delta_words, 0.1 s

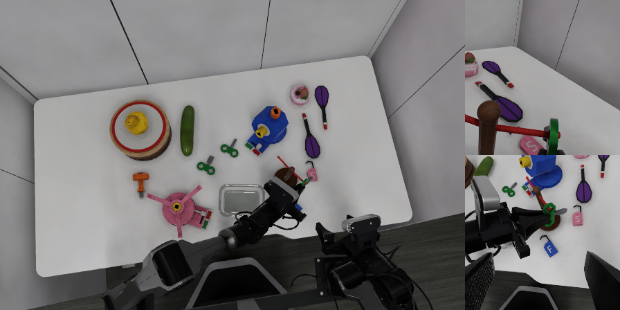R 254 987 98, -33 69 65, 95 22 24, 78. L 196 1130 215, 70 40 59, 69 -18 -70, 6. Camera 1257, 0 96 27, 100 0 0

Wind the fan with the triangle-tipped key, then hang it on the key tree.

R right 0 open 1 L left 8 down 2 away 8 tipaway 0 close 6
